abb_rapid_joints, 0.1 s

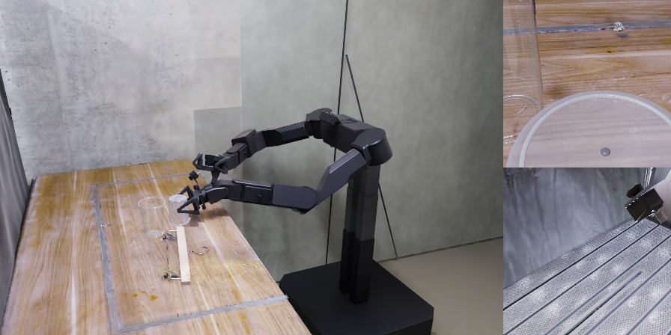R joints -68 32 75 -82 108 6 15, 740 -58 156, 73 63 27, -66 75 1, 99. L joints 62 0 -30 42 23 13 -25, 894 93 68, 96 -10 -25, -11 -99 -3, 99. Torso joints 120. Base. Camera 1255 1649 790, -36 -87 -34, -92 39 0
T_ROB_R: MoveAbsJ [-68.3,32.4,75.1,-82.1,107.7,6.0,15.3], vmax, fine, tool0;
T_ROB_R: g_MoveTo 99.1;
T_ROB_L: MoveAbsJ [62.3,-0.3,-29.5,42.5,22.5,12.9,-25.3], vmax, fine, tool0;
T_ROB_L: g_MoveTo 98.6;
Set_torso [120.0];
Set_base [0.0,0.0,0.0];

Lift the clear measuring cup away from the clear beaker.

T_ROB_R: g_MoveTo 100.0;
T_ROB_L: MoveAbsJ [63.3,0.2,-29.4,39.8,22.8,12.2,-23.8], vmax, fine, tool0;
T_ROB_L: g_MoveTo 100.0;
Set_base [-0.1,0.0,0.0];
